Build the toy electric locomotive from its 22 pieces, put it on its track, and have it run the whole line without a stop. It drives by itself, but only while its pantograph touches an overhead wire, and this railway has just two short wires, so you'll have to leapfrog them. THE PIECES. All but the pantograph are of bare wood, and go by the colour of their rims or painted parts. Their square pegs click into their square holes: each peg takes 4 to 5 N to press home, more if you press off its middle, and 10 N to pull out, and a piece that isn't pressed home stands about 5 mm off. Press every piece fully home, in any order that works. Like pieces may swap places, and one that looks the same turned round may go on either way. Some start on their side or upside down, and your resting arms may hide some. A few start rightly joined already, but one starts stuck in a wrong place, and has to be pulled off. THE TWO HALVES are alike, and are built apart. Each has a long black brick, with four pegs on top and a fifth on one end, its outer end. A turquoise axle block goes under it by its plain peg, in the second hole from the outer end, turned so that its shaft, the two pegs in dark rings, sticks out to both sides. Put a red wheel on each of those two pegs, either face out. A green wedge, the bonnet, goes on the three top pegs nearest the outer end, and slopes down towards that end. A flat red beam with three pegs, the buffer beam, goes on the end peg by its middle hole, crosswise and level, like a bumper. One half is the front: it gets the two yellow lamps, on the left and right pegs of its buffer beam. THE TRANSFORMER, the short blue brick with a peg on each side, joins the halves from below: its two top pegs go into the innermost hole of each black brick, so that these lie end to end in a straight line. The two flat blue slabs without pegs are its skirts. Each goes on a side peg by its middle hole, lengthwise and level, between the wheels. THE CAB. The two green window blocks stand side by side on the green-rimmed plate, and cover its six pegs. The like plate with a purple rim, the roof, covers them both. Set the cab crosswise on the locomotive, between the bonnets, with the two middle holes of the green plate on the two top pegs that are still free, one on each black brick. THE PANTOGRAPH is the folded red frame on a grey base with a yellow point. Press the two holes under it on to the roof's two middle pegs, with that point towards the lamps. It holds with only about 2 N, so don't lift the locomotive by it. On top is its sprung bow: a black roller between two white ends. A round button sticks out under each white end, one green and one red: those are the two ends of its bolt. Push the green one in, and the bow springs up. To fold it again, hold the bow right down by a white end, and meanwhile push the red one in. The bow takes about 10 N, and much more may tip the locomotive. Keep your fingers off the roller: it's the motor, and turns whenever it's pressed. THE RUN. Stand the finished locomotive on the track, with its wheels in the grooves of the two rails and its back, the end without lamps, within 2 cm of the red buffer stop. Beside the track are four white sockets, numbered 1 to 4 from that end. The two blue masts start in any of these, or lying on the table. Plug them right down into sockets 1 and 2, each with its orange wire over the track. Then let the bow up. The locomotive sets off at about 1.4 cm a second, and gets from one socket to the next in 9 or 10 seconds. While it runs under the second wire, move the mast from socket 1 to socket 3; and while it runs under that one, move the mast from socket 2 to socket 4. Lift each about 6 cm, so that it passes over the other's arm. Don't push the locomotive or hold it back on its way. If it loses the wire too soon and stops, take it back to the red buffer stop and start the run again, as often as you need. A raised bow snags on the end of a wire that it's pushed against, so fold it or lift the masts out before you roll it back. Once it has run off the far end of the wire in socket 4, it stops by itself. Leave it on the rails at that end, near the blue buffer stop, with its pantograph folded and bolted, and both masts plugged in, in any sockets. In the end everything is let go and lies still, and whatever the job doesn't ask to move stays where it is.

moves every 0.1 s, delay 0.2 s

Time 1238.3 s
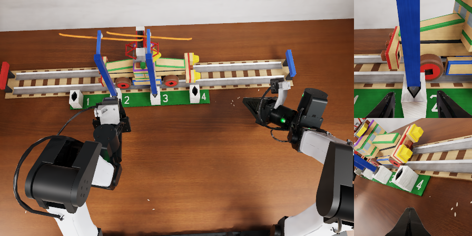C569 R550700346425532558563562547000 L450705348492523597600502508040

L506514526496505500500
L504514516496503501500
L504514510496502501500
L503516507496502501460
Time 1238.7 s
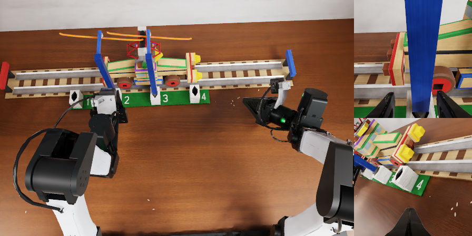C569 R550700346425532558563562547000 L449705356495522598600501505040

L503515504496502500460
L501512499496501500484
L500511498496500500484
L500503500499500500484
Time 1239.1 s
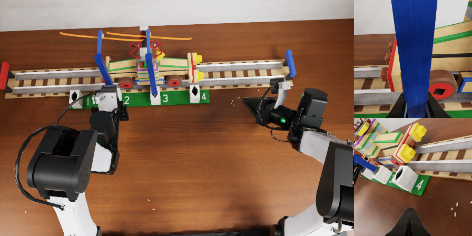C569 R550700346425532558563562547000 L450706358497521598600501503016

L500495502502500500490
L501470506509500499490
L501446510517499498490
L501428509519499498490
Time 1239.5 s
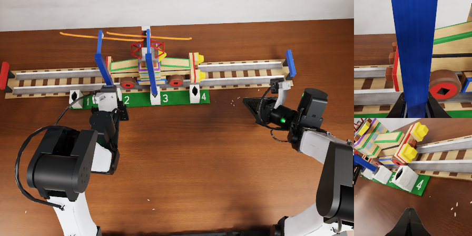C569 R550700346425532558563562547000 L450706358497521598600501503016

L501411509520500498490
L502414509520500498490
L501426509520500498490
L501437506516500498490
